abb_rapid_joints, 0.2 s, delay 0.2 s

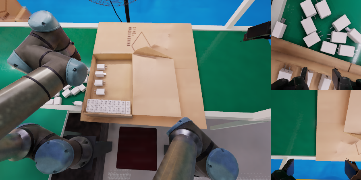R joints 45 -128 110 -96 -70 -40, 378 -362 427, 51 -1 -86, 0 100 -1, 87. L joints 69 -101 126 -115 -90 51, 394 297 148, 0 0 -100, 95 32 0, 46. Camera 70 -8 750, 36 4 -93, 5 -100 -2
T_ROB_R: MoveAbsJ [45.1,-127.5,110.1,-96.3,-69.7,-40.4], vmax, fine, tool0;
T_ROB_R: g_MoveTo 87.0;
T_ROB_L: MoveAbsJ [69.3,-101.2,126.2,-115.2,-90.5,51.2], vmax, fine, tool0;
T_ROB_L: g_MoveTo 45.7;

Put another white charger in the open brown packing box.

T_ROB_R: g_MoveTo 87.6;
T_ROB_L: MoveAbsJ [74.7,-100.3,133.6,-123.6,-90.4,43.4], vmax, fine, tool0;
T_ROB_L: g_MoveTo 45.5;
